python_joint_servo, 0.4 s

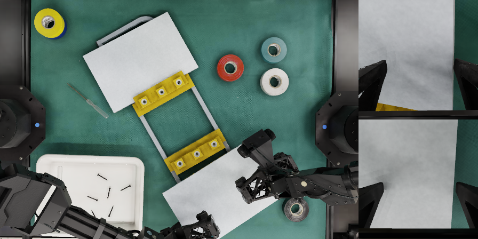R joints 23 -5 45 3 37 80, -129 -195 66, -11 17 -98, 51 -84 -20, 70. L joints -31 40 -29 11 72 27, -246 -29 87, 10 -20 -98, -48 85 -22, 70. Camera 33 20 884, -2 -2 -100, 2 -100 2
right.servo_j([0.408, -0.080, 0.794, 0.055, 0.647, 1.393])
right.gripper.move(0.070)
left.servo_j([-0.535, 0.698, -0.505, 0.192, 1.257, 0.478])
left.gripper.move(0.070)

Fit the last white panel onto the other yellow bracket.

right.servo_j([0.416, -0.049, 0.785, 0.055, 0.567, 1.400])
left.servo_j([-0.494, 0.709, -0.478, 0.234, 1.205, 0.466])
